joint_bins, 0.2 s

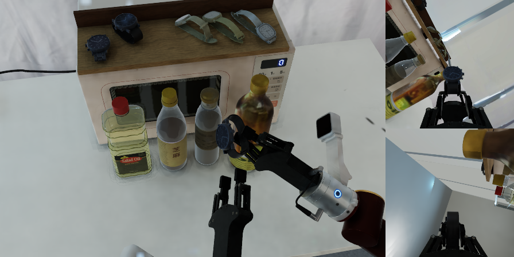R joints 25 41 -47 -86 127 23 44, 493 -67 271, 48 74 47, 29 36 -88, 23. L joints -18 27 72 -118 -61 -48 36, 418 -29 264, 94 -29 18, -28 -38 88, 40. Camera 110 90 833, 59 -11 -80, -18 -98 0

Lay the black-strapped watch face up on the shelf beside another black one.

128 128 128 128 128 128 128 0 127 124 127 131 130 130 131 143
